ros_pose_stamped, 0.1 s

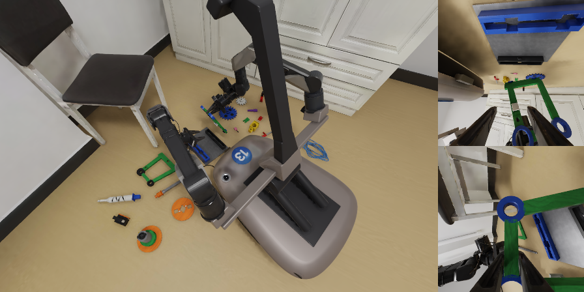R 378 -49 255, 26 86 -45, -31 -36 -88, 18. L 328 67 202, -13 -89 -43, 99 -11 -7, 47. Camera -182 429 1061, 38 -38 -85, -71 -71 0
right_pose: {position: {x: 0.3776, y: -0.0490, z: 0.2550}, orientation: {x: -0.825, y: 0.206, z: -0.027, w: 0.525}}
right_gripper: {position: 0.0180}
left_pose: {position: {x: 0.3276, y: 0.0666, z: 0.2023}, orientation: {x: 0.616, y: 0.579, z: -0.418, w: 0.333}}
left_gripper: {position: 0.0465}

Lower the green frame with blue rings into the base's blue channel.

right_pose: {position: {x: 0.3651, y: -0.0234, z: 0.2652}, orientation: {x: -0.815, y: 0.179, z: -0.015, w: 0.551}}
right_gripper: {position: 0.0000}
left_pose: {position: {x: 0.3172, y: 0.0448, z: 0.2015}, orientation: {x: 0.594, y: 0.580, z: -0.454, w: 0.323}}
left_gripper: {position: 0.0456}
